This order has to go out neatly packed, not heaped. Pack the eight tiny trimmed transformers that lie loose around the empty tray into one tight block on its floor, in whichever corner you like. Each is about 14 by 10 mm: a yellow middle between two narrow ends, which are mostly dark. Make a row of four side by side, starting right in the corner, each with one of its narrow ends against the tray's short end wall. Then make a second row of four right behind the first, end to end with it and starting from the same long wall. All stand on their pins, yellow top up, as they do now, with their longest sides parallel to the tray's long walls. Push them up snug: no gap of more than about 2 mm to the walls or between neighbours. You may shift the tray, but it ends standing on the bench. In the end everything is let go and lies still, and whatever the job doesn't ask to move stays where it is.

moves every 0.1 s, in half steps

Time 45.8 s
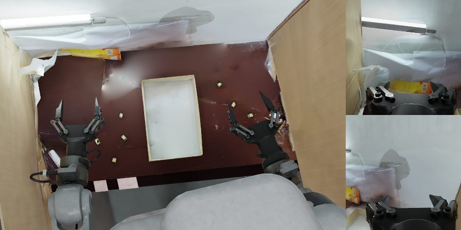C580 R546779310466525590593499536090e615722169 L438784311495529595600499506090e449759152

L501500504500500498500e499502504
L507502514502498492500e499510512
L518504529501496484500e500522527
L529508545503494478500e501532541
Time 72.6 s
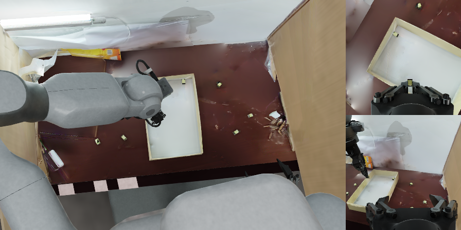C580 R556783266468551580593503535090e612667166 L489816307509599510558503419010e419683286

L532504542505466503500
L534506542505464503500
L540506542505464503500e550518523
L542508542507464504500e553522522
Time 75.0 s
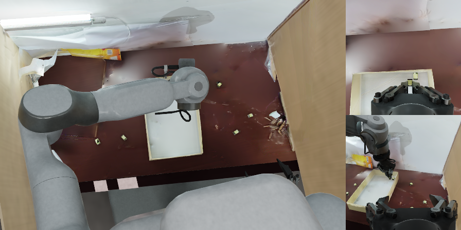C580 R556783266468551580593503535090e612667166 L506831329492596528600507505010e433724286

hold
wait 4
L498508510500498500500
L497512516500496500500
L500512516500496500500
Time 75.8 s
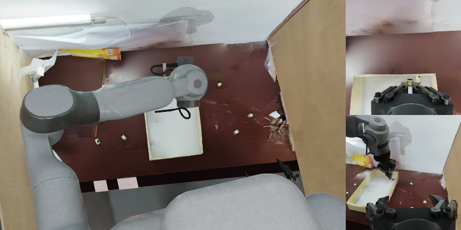C580 R556783266468551580593503535090e612667166 L505833332491596528599508507010e433725286

L506508510e508522493
L509506504e504524491
L512504501
L514502503
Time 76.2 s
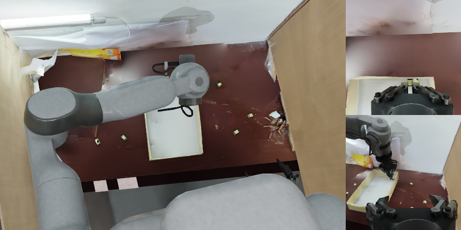C580 R556783266468551580593503535090e612667166 L506834333491596528599507508010e434728285

L514500501
L512500503
L511498506
L509498504500500500506e506516493
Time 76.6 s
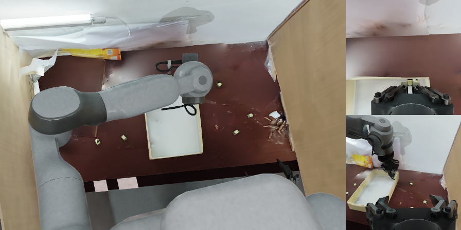C580 R556783266468551580593503535090e612667166 L508834334491596528599508508010e436728286

L506500501500500500506e500518492
L503502497
hold
hold
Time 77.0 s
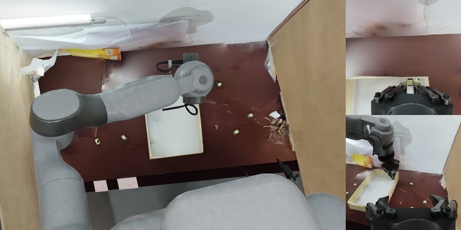C580 R556783266468551580593503535090e612667166 L508834334491596528599508508015e436730284

hold
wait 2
L503486497
L504472493
L506462491496512501510
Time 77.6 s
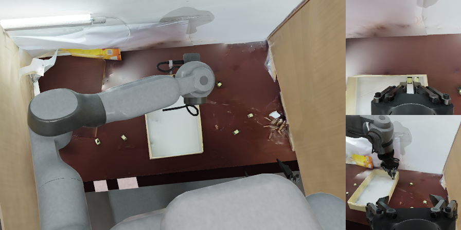C580 R556783266468551580593503535090e612667166 L509832333490596528599508507015e436729285

L504460491493526503510
L503466497493532505507
L503476495491536504500
L501482494491536504500
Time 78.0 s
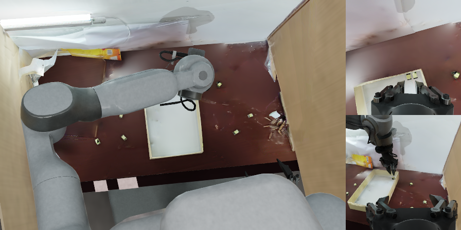C580 R556783266468551580593503535090e612667166 L509825331494597523598511481024e434722287

L499484494493536505500
L494486490493536505500
L489486485493536505500e495448515
L479486483495536505500e498418520
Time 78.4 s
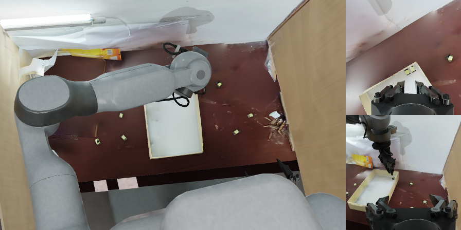C580 R556783266468551580593503535090e612667166 L509822328497598518590511458024e433716289

L473484482497538505500
L469486475497538505500
L463488471497538505500e517392514
L458488466495538505500e513406505
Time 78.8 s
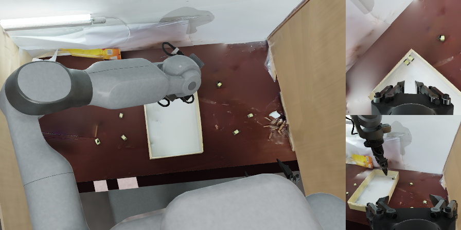C580 R556783266468551580593503535090e612667166 L503819323500599516572511432024e435693293

L455488463497538505500
L453490461497538505500
L455492455495536503500e493442492
L451492461495536503500
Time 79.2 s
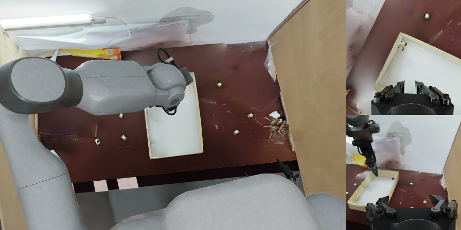C580 R556783266468551580593503535090e612667166 L494817315502599514550511414024e434681292

L449496460493536503500
L451498461493536503500e498452489
L453498463494536501500e506448491
L450498467494536501500
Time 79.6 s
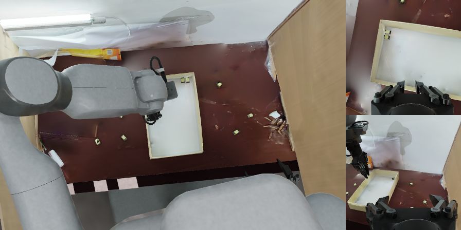C580 R556783266468551580593503535090e612667166 L485817308504600509524507403024e432672289

L446500466494536501500
L448502466494536501500
L448504466492536498500
L450506468492534498500e469492485
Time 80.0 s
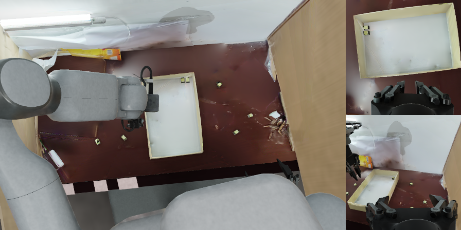C580 R556783266468551580593503535090e612667166 L475818302507600503496503400024e430666287

L447506470492534498500e459500483
L456508468493534496500
L455508470493534496500
L457508474493536496500e463504484
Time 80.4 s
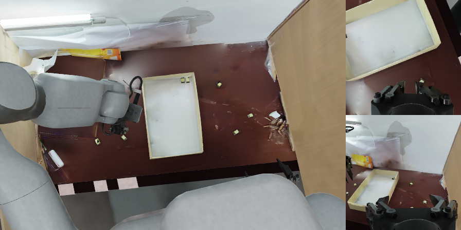C580 R556783266468551580593503535090e612667166 L466819296510599496469499405024e425666285

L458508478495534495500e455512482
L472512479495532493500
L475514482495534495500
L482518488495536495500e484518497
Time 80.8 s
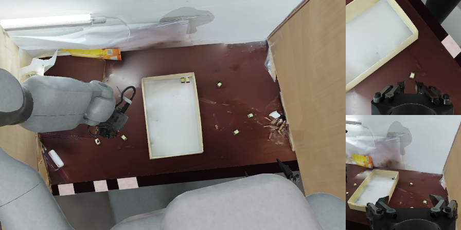C580 R556783266468551580593503535090e612667166 L461821293513599490448498415024e420667283

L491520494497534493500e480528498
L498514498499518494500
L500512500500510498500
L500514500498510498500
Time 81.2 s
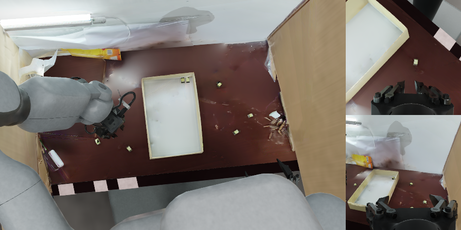C580 R556783266468551580593503535090e612667166 L460824291514598487433500426024e418671283

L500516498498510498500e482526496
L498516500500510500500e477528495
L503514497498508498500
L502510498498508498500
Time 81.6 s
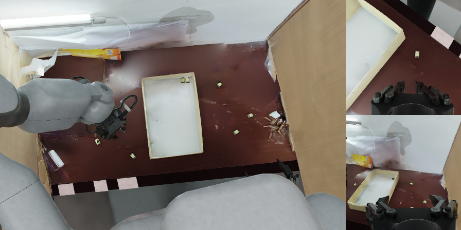C580 R556783266468551580593503535090e612667166 L461827291515598485428500431024e415675283

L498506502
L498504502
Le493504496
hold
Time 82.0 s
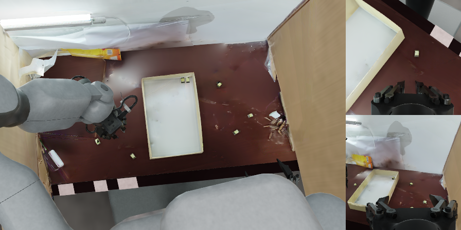C580 R556783266468551580593503535090e612667166 L461828291515598484427500432024e415676283

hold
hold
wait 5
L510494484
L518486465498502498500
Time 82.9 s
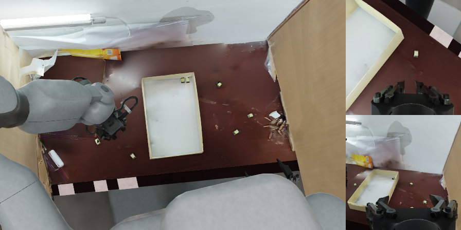C580 R556783266468551580593503535090e612667166 L461828290514598485427500431024e415676282

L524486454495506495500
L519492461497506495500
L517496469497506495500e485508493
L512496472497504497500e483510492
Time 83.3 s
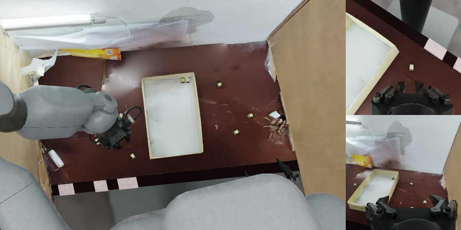C580 R556783266468551580593503535090e612667166 L465826282516597481425500434024e413676281

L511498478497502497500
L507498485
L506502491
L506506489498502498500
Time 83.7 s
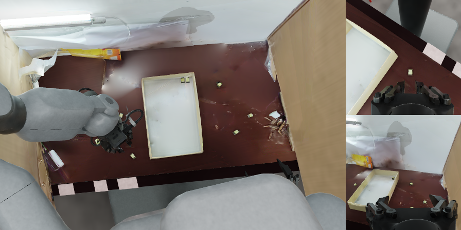C580 R556783266468551580593503535090e612667166 L466826280517597480424500435024e412677281

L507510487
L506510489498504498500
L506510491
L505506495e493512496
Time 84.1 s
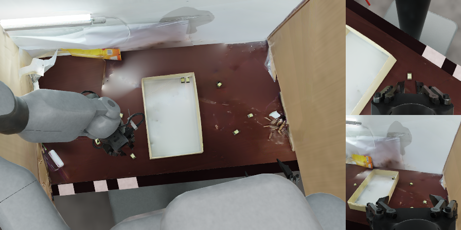C580 R556783266468551580593503535090e612667166 L467828278518596479423500436024e413679282

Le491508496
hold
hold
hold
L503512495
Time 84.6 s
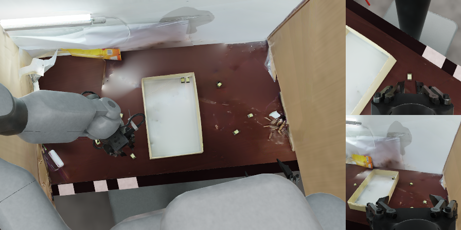C580 R556783266468551580593503535090e612667166 L467828277518596479423500436024e412680281

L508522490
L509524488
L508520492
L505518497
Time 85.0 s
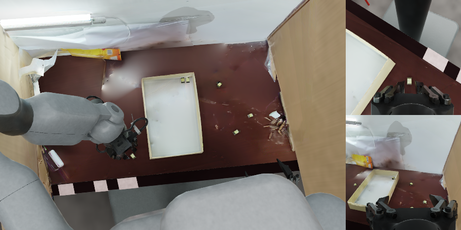C580 R556783266468551580593503535090e612667166 L469833275518596479423500436024e413684283

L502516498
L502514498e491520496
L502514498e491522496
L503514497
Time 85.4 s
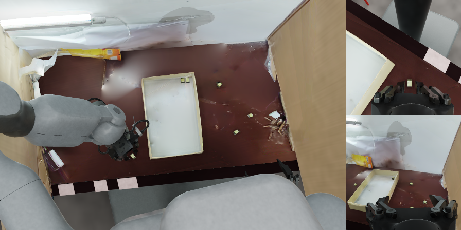C580 R556783266468551580593503535090e612667166 L469835275518596479423500437024e412688283

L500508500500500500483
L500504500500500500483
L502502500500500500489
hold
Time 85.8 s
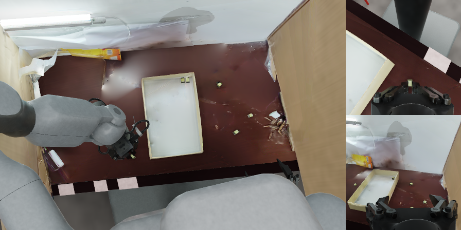C580 R556783266468551580593503535090e612667166 L470836275518596479423500436009e412688282

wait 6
L494470507500494502500
L489438514501486504500
L491424525503474507500
L495428521500466508500
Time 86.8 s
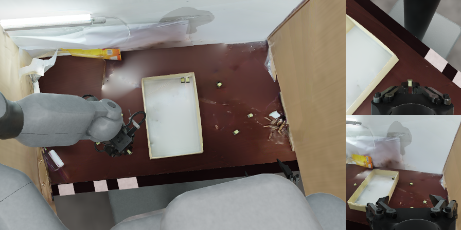C580 R556783266468551580593503535090e612667166 L467825278516597481433497426009e409681279

L505448524501466506500
L512466527503466505500
L517480524503464505500
L521484525501464504500
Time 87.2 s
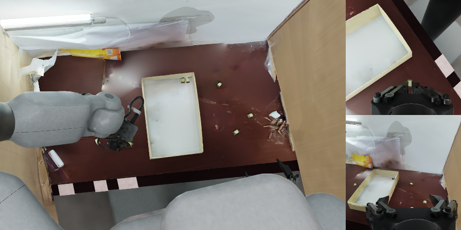C580 R556783266468551580593503535090e612667166 L470819283516598487455495411009e406678276

L522488523501464504500
L520492529502464502500
L523494527502464502500e507502506
L520494529503462503500e514498511
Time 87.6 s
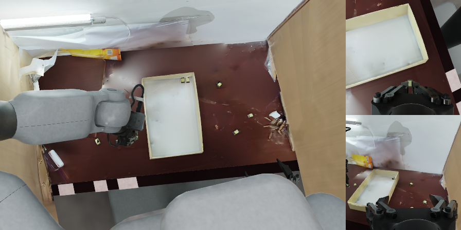C580 R556783266468551580593503535090e612667166 L474817288516598492482495402009e405680277

L520494529503464503500
L520496529502464500500
L523498527500464500500e512504511
L522500529502464500500e521496515
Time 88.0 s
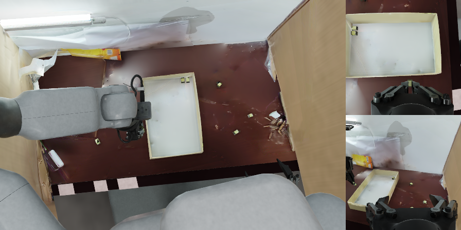C580 R556783266468551580593503535090e612667166 L479817293517599497510496401009e407682278

L519498535503464503500
L520498529502464500500
L526498530502464498500e514508511
L526498530502462500500e527496518
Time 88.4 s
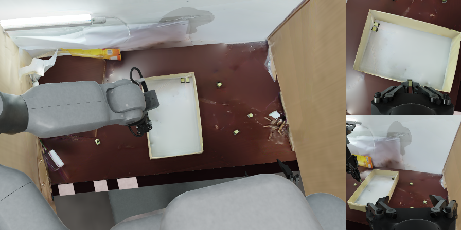C580 R556783266468551580593503535090e612667166 L483817299516599503537497407009e409685280

L523498536503464503500
L523500534502464500500
L528500531502464500500e532498521
L529498535504464501500e547484527
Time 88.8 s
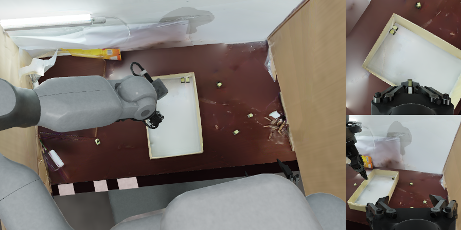C580 R556783266468551580593503535090e612667166 L489817305514599508561498421009e414686284

L526498540505466503500
L524500540503464503500
L534500540503464503500e550500525
L538500543505464505500e556502527
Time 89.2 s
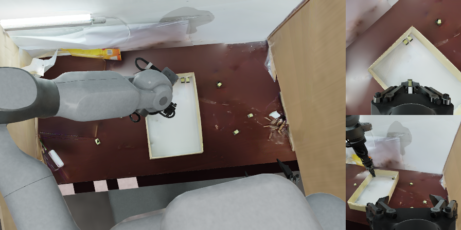C580 R556783266468551580593503535090e612667166 L495817313508599514580502440009e423687288

L535500547507464506500
L535504545507464506500
L534508542507464506500
L534508542507464504500e523562507
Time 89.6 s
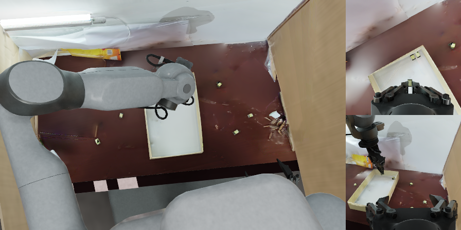C580 R556783266468551580593503535090e612667166 L502818322498598520593509464009e433692292

L526516539508464502500e508578500
L528522533509462498500
L515530526509466498500
L506534518507472497500e493578486
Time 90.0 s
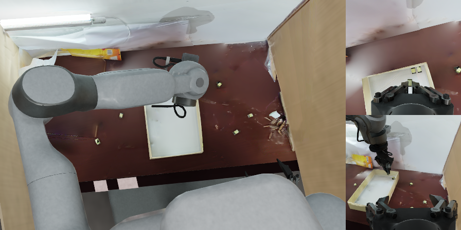C580 R556783266468551580593503535090e612667166 L506823328493597525599510489009e435705292

L498532510505478497500e482582480
L501528504503482495500
L498520508502488498500
L496516507502492500500
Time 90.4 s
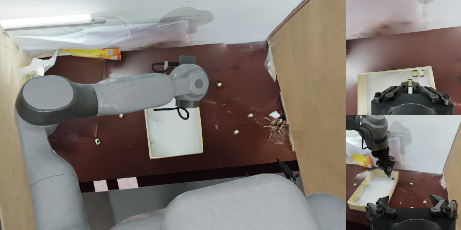C580 R556783266468551580593503535090e612667166 L506828329492596526600508500009e434716289

L499514506502494498500e491540484
L499514506502494498500e488546481
L498516502500492498500
L499512506500494498500
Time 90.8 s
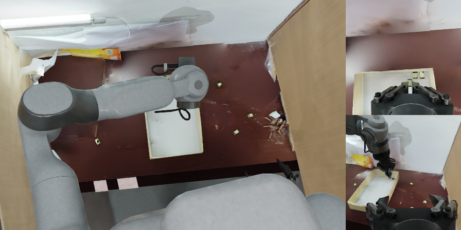C580 R556783266468551580593503535090e612667166 L506831330492596527600508504009e433722287

L497508505
L499504504e495516493
Le495514493
hold
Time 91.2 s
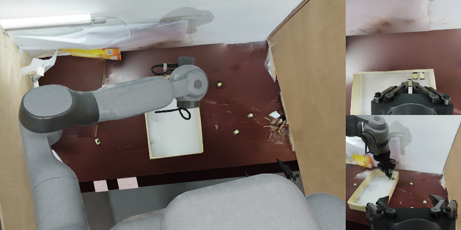C580 R556783266468551580593503535090e612667166 L506832330492596527600507505009e433724286

L496498501
L496498501
hold
hold
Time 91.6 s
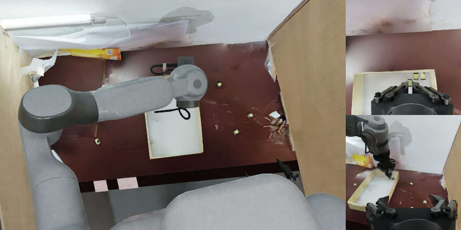C580 R556783266468551580593503535090e612667166 L505832330492596527600507505009e432724286

hold
L499508512502496500500
L498514520
L499514514500496500500
L503510507e504522493
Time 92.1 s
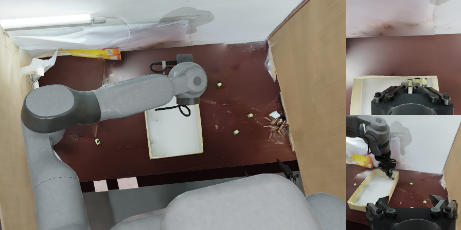C580 R556783266468551580593503535090e612667166 L504833333491596528599508508009e433725286

L507508504e504524491
L512506501
L512502503
L516502500
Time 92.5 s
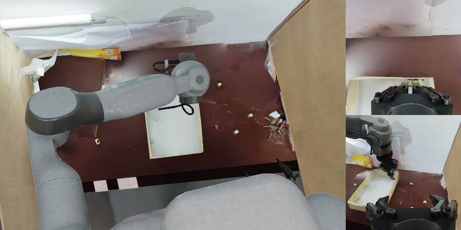C580 R556783266468551580593503535090e612667166 L506834334491596528599507508009e435728285

L516502500
L514502503e510518494
L511502505e508520493
L508504502498500500506
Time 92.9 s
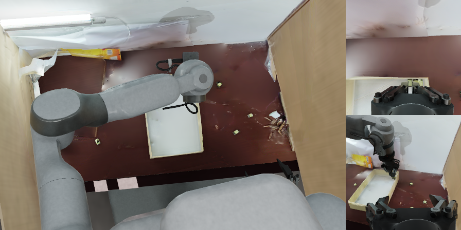C580 R556783266468551580593503535090e612667166 L508834335491596528599507508009e437730285

L504502501500500500506
hold
hold
hold
